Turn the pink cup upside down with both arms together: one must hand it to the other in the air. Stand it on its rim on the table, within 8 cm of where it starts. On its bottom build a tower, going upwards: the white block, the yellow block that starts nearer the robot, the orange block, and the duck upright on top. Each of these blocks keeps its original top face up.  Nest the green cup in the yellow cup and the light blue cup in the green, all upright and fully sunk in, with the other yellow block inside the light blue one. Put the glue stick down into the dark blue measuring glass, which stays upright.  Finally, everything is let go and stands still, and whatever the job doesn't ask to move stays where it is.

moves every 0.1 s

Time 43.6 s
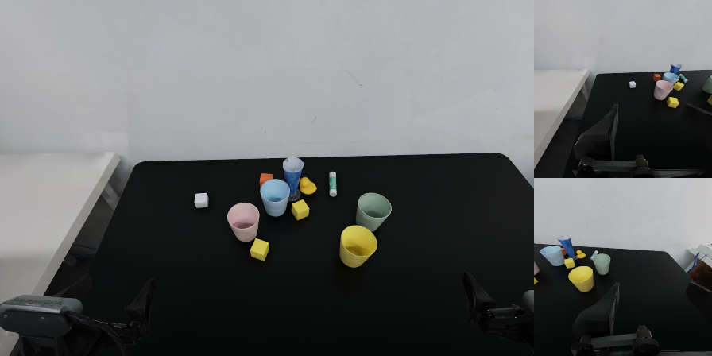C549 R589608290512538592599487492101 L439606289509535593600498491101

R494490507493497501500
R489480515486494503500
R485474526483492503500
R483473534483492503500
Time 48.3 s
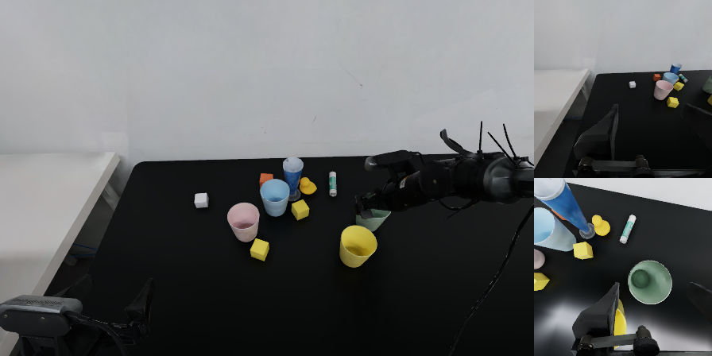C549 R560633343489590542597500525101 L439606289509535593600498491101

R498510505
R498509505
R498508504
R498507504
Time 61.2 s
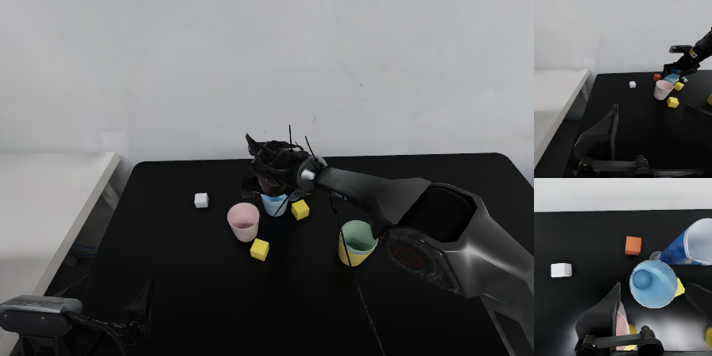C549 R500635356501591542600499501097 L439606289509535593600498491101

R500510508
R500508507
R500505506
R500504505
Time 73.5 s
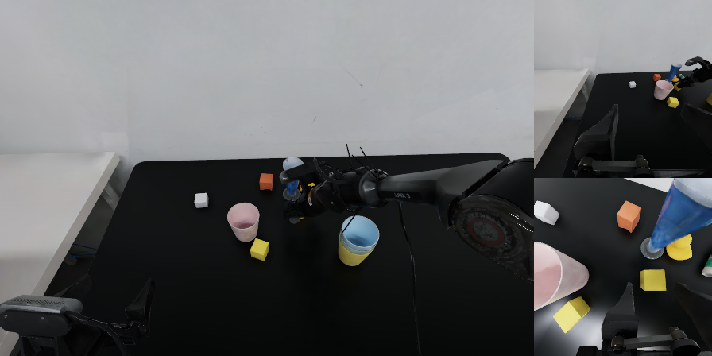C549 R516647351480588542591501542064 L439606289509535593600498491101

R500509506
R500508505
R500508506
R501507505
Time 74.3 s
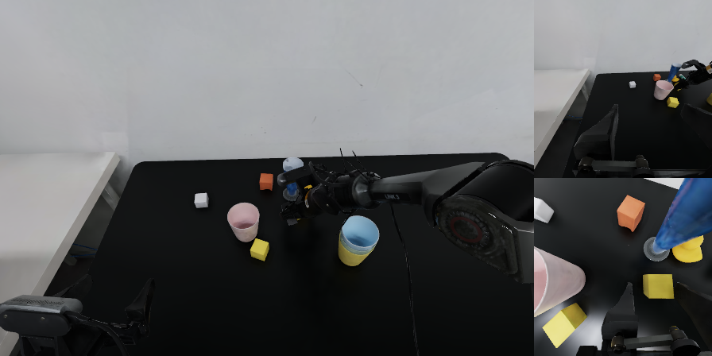C549 R515650352479588542590501543064 L439606289509535593600498491101

R503500502
R503500502
R503501501500500500462
R502501501500500500462
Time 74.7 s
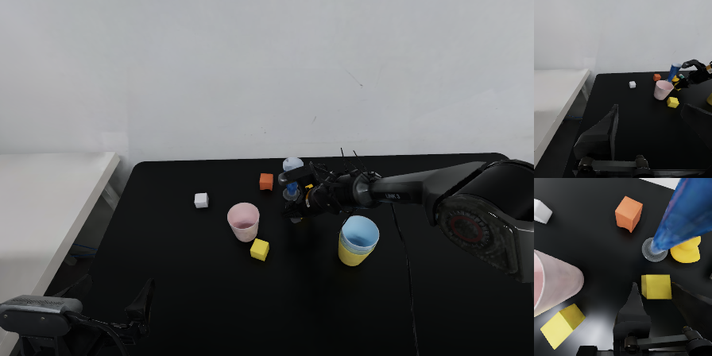C549 R516650353480588543591501542040 L439606289509535593600498491101

R501501500500499500477
R500501499500499500495
R500501499500499500495
R500501499500500500495
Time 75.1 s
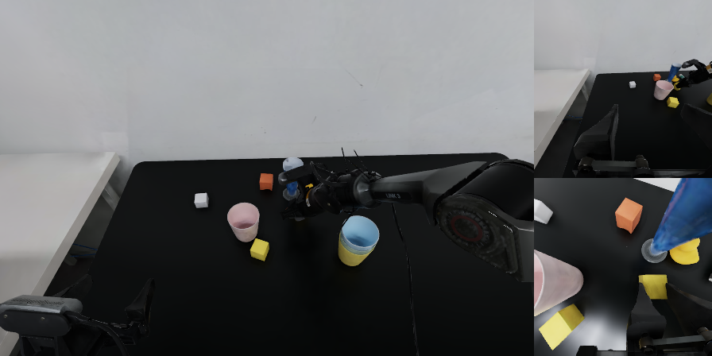C549 R516650353479588543590500543031 L439606289509535593600498491101

R500501498500500500505
R500501498
R500501499
R500500499
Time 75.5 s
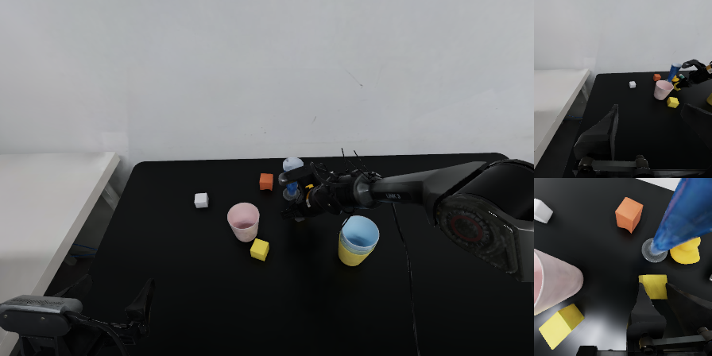C549 R516650353479588543590500543031 L439606289509535593600498491101

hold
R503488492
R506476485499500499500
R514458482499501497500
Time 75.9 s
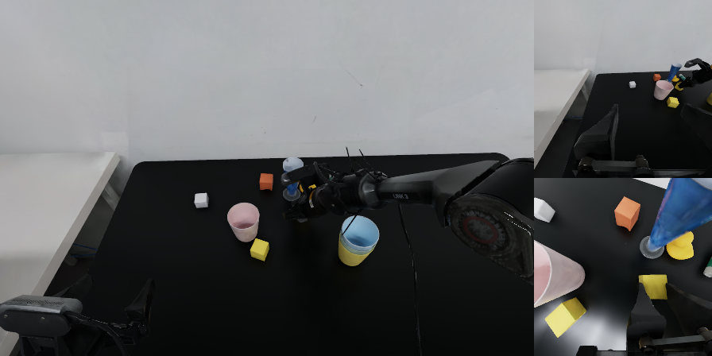C549 R518647350480588543591500542031 L439606289509535593600498491101

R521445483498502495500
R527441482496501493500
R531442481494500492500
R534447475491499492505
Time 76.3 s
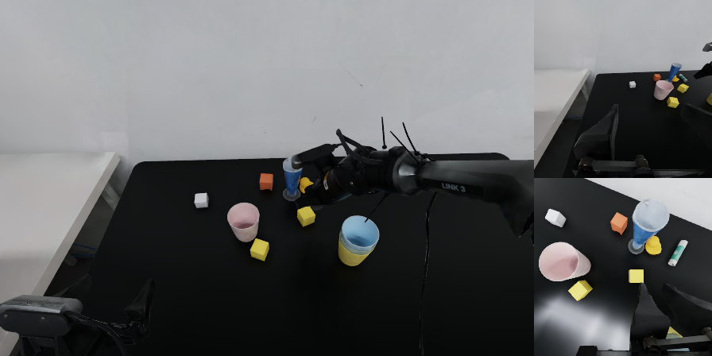C549 R526628345486591540591496542026 L439606289509535593600498491101

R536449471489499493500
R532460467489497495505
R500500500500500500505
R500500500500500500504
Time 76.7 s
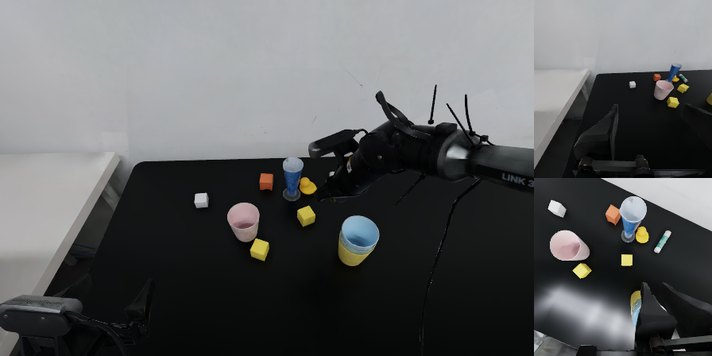C549 R533618340489593534591495542019 L439606289509535593600498491101

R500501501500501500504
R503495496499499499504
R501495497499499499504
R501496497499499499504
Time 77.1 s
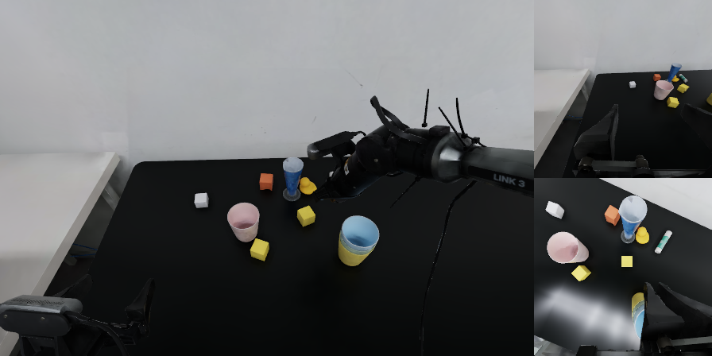C549 R533619340490594534591495541010 L439606289509535593600498491101

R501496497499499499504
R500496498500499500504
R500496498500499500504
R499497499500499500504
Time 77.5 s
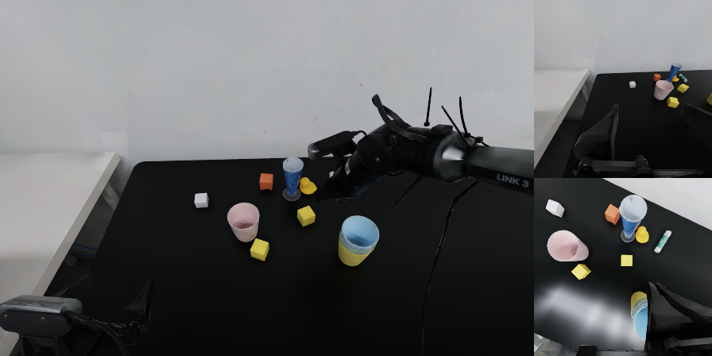C549 R533618340490594534590495542001 L439606289509535593600498491101

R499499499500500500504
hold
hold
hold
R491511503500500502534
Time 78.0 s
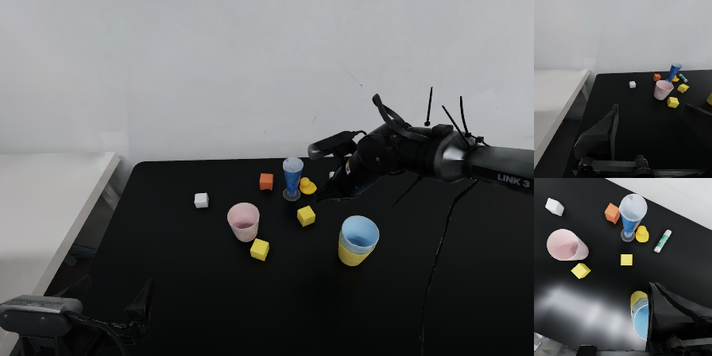C549 R533618339490594533590494542000 L439606289509535593600498491101

R482523504500500503534
R477530506500500504521
R480526505500501503500
R485523505500501503530
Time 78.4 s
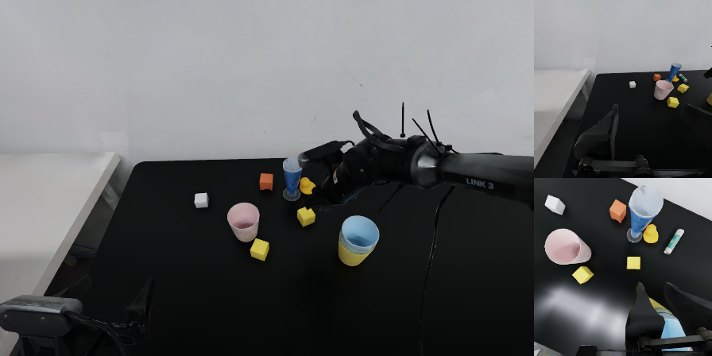C549 R528626340488594532590497543040 L439606289509535593600498491101

R488521505500501502530
R489520506500500502515
R490518505
R491516504
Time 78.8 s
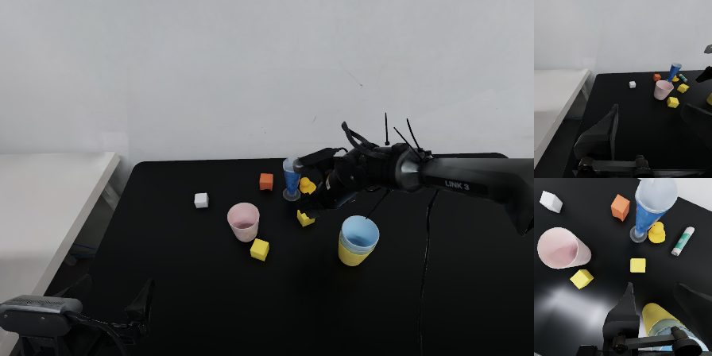C549 R526631341487594532590498543062 L439606289509535593600498491101

R492513504
R492512504501500502500
R493512504
R493512503
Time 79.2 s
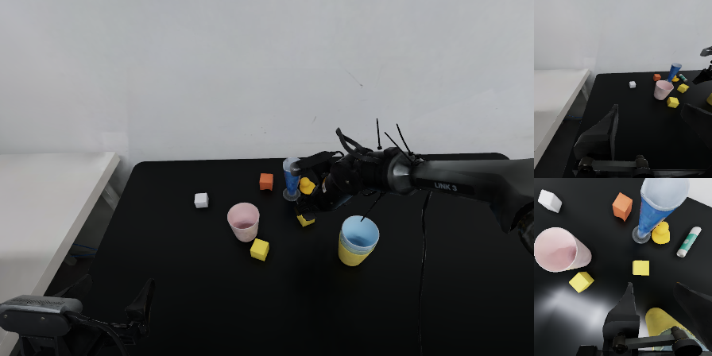C549 R524634342486594532590499543062 L439606289509535593600498491101

R494511502
R495509502
R496506502
R497505502
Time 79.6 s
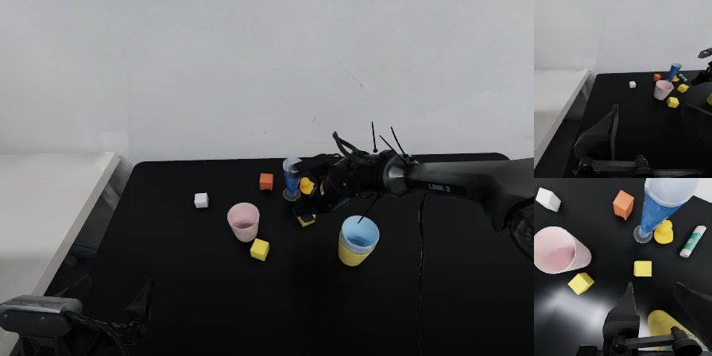C549 R523635342486594532591499542062 L439606289509535593600498491101

R497504501
R497504501
R497504501
R498503501
R499502500
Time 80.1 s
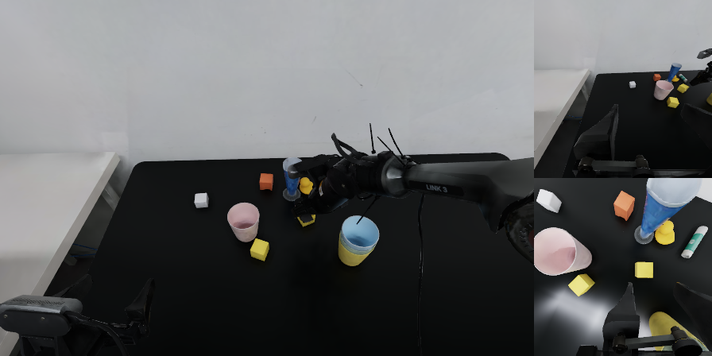C549 R523636343486593532591499542062 L439606289509535593600498491101

hold
hold
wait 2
R499511504
R497520507
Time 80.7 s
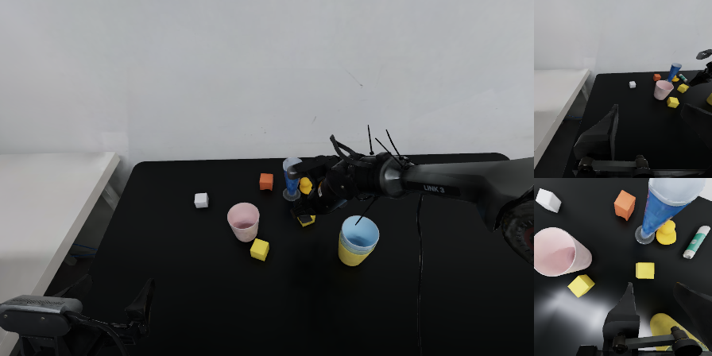C549 R522638343485594532591500542062 L439606289509535593600498491101

R496523508
R498514507
R498509508
R498508508
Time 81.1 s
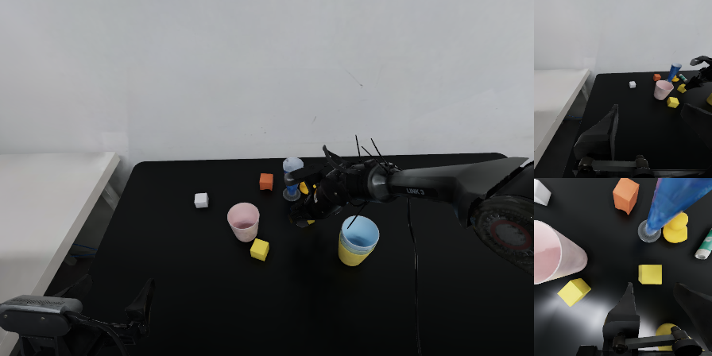C549 R521644344485594531591500542062 L439606289509535593600498491101

R498509508
R499508507
R499507506
R499506506
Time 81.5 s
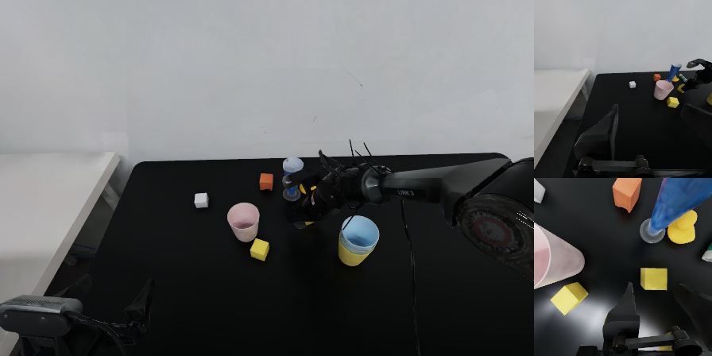C549 R520648345485594532591500542062 L439606289509535593600498491101

R500506506
R500505506
R500502505
R501500504
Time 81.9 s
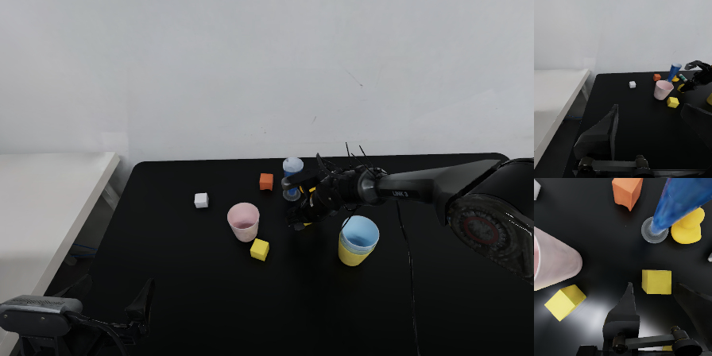C549 R520650346485594532591500542062 L439606289509535593600498491101

R501498504
R501498504
R501498503
R502499503
R502499503500501500463
R501499502500501501463
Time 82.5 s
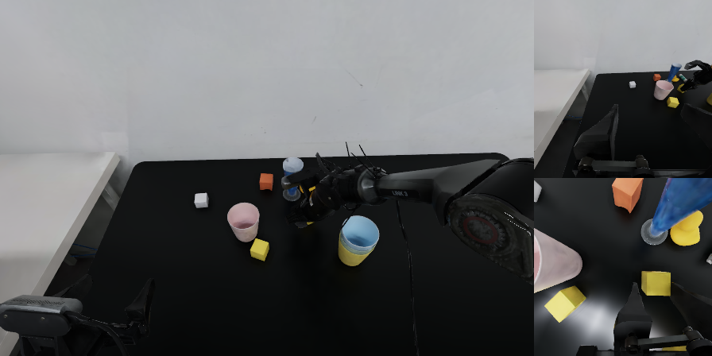C549 R520650347485593532591500543040 L439606289509535593600498491101

R501500501500501500478
R501500500500500500495
R501500500500500500495
R501500500500500500495
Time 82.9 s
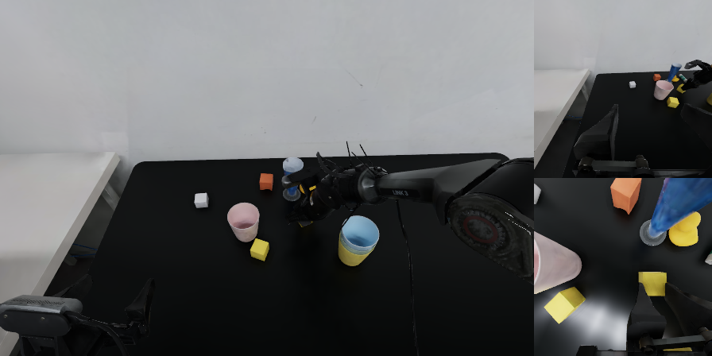C549 R520649347485593532591500542031 L439606289509535593600498491101

R502486497500500500505
R503473495
R510455491499500499500
R515445487497500497500
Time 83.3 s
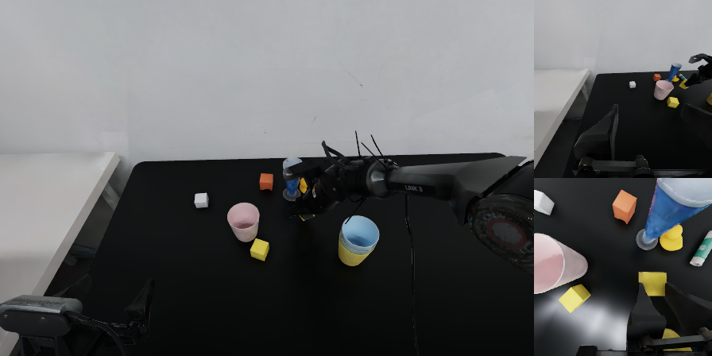C549 R521640347485593534591499542031 L439606289509535593600498491101

R522442482495499496500
R525443479494499495500
R528445475494497496500
R530447471493497496500
